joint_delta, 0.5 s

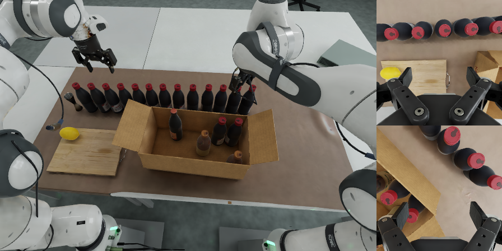R joints 11 3 12 -96 -1 101 -21, 539 -176 285, 1 1 -100, 70 -71 0, 88. L joints 7 -1 -12 -94 0 93 0, 556 399 333, -1 1 -100, -2 -100 -1, 87. Camera -7 -3 871, 52 5 -85, 7 -100 -1

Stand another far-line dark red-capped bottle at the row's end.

R536422538375515541578500 L500500500500500500500501
